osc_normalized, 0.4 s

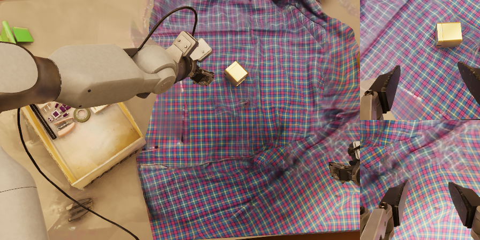R 283 -375 151, 30 3 -95, 8 -100 0, 51. L 550 -36 141, 32 -38 -87, -74 -67 2, 68. Camera 146 28 1238, 23 0 -97, -1 -100 0

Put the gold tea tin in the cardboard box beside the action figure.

[0.000, 0.000, 0.000, 0.000, 0.000, 0.000, -0.03, 0.050, -0.282, -0.067, -0.037, -0.063, -0.009, -0.35]
